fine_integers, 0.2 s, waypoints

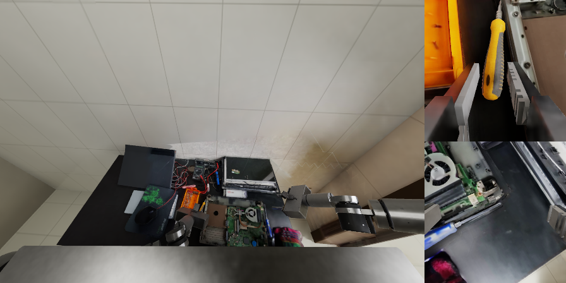R 370 -345 123, 32 44 -84, 81 -58 0, 78. L 349 65 40, 54 -21 -82, -28 -96 6, 21. Base. Camera 80 1 841, 72 0 -70, 0 -100 1
37015,-34540,12256,-24860,-12749,-7282,7783,34901,6539,4045,28415,-3869,8817,2121,0,0,0

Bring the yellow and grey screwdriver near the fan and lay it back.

37006,-34559,12228,-24864,-12753,-7277,7800,34882,6619,3900,28433,-3896,8817,2059,-1,-3,5
